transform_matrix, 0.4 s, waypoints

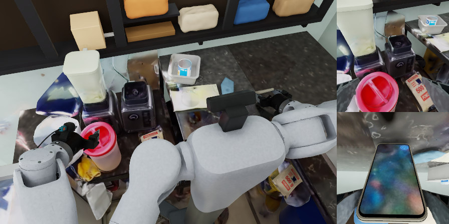R 342 -378 355, 91 5 -41, -5 100 0, 76. L 259 395 470, 76 -34 -56, -41 -91 -1, 83. Camera -216 222 1168, 56 -15 -81, -25 -97 0
right matrix: -0.412 -0.051 0.910 0.342 -0.019 0.999 0.047 -0.378 -0.911 0.002 -0.412 0.355; gripper: 0.076
left matrix: 0.506 -0.407 0.760 0.259 -0.231 -0.913 -0.336 0.395 0.831 -0.006 -0.556 0.470; gripper: 0.083

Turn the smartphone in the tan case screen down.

right matrix: -0.605 -0.045 0.795 0.297 -0.026 0.999 0.037 -0.382 -0.796 0.002 -0.605 0.312; gripper: 0.035
